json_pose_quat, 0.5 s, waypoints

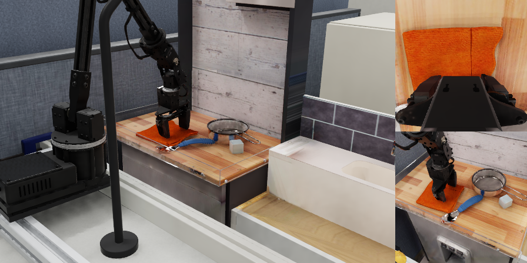R 276 72 21, 9 4 -99, 99 6 10, 52. Camera -348 -695 394, 63 69 -36, 74 -67 0
{"arm": {"position": [0.276, 0.072, 0.021], "rotation": [0.020, 0.685, 0.726, 0.048], "gripper": 0.052}}

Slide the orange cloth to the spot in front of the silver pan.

{"arm": {"position": [0.263, -0.002, 0.012], "rotation": [0.013, 0.698, 0.715, 0.022]}}
